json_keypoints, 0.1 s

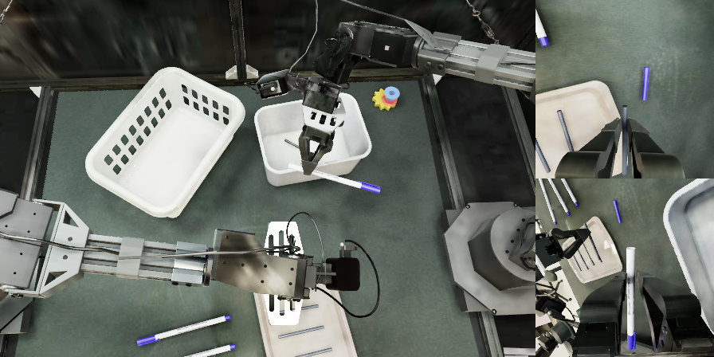R 139 -113 157, -51 27 -82, 77 -28 -57, 8. L -10 -47 73, 22 3 -98, 98 -3 22, 4. Camera -154 -27 796, 40 -2 -92, -5 -100 1
{"right": {"points": [200.0, -145.8, 255.1, 128.3, -109.4, 164.9, 149.9, -117.2, 149.0]}, "left": {"points": [-36.2, -50.2, 190.0, 1.9, -47.5, 75.6, -21.6, -46.7, 70.4]}}

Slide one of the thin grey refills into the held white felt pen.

{"right": {"points": [199.8, -145.9, 255.0, 131.2, -110.6, 162.5, 146.6, -116.2, 151.1]}, "left": {"points": [-19.3, -38.6, 215.3, 33.6, -40.5, 107.1, 15.2, -37.5, 99.9]}}
